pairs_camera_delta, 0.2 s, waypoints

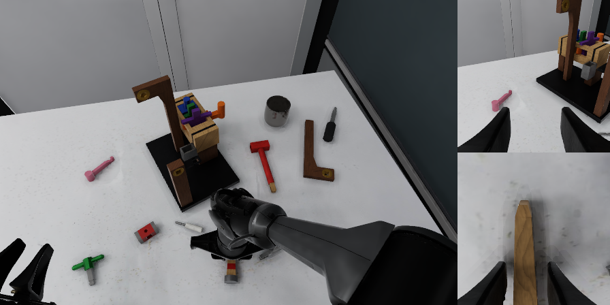R 7 223 612, 1 61 79, 100 1 -2, 28. L -297 149 417, 15 -67 73, 99 13 -9, 40. Camera 646, 0 -58 -81

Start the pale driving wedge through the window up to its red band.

R: position x=-1 y=+3 z=+3 rotation rx=-0.3 ry=+0.2 rz=+0.4 grip=+1 | L: position x=+0 y=+0 z=+0 grip=-1
